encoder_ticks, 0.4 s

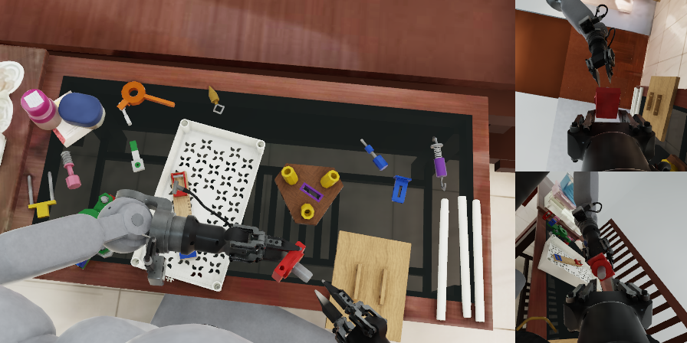R joints -79 28 -15 103 -38 29 22, 244 -68 216, 42 89 -20, 61 -11 79, 27. L joints 67 -45 15 -89 73 -35 -36, 282 6 204, 28 -96 -4, -19 -1 -98, 44. Camera 120 -5 1193, 26 12 -96, 43 -90 0
1148,2361,1873,3224,1613,2380,2300,27,2811,1536,2222,1034,2877,1646,1638,44

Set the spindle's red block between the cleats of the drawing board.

1162,2395,1865,3223,1611,2365,2278,28,2810,1536,2222,1037,2877,1646,1636,0
